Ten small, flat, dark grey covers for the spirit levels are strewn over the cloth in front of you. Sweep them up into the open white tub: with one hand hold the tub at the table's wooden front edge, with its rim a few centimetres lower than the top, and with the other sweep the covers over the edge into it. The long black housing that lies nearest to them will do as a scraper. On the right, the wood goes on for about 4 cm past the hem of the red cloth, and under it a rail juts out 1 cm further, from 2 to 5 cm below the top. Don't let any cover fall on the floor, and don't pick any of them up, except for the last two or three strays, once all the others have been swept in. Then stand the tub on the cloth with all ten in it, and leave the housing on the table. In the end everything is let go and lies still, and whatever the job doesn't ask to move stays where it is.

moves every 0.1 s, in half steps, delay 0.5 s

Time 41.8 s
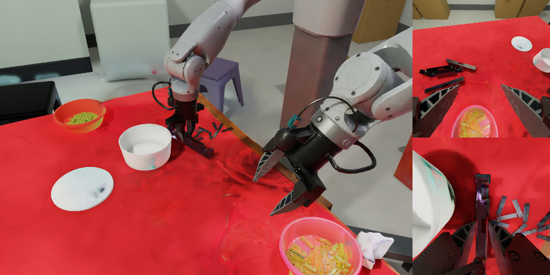C537 R480671470500600500569500572021e527559512 L522621358442580487476498597083e623523369

R509502508
R509502508
R509502510
R509502510
R510502511
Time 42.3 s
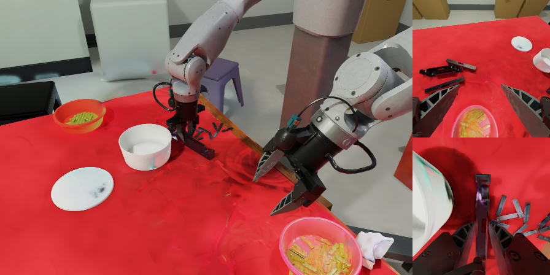C537 R480671470500600499569501572021e527559512 L522621358442580487476498597083e623523369

R510502511
R509502510
R506502507
R504502506
R505502504
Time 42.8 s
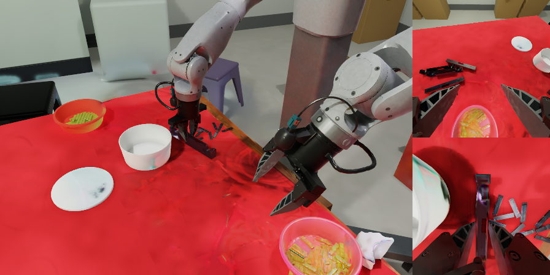C537 R482671471499600499569501572021e528559514 L522621358442580487476498597083e623523369

R505502504
R503502503
R503502503
R503502503
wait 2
R501490503503500499529
R502478501503500499529
R494468493499500502519
R492464492
R493466495
